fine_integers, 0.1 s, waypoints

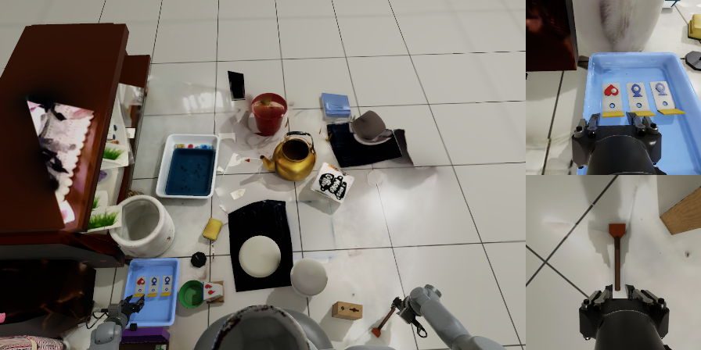R 194 -576 45, 0 0 -100, 73 68 0, 24. L 297 552 27, 57 0 -82, 0 -100 0, 52. Camera 66 -1 1542, 48 -2 -88, -4 -100 0
19361,-57586,4534,-12554,-28798,-55,2423,29698,55233,2687,29943,-64,9405,5195

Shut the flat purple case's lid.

19391,-57533,4518,-12560,-28798,-257,2424,29731,55275,2726,30009,-65,9272,5169
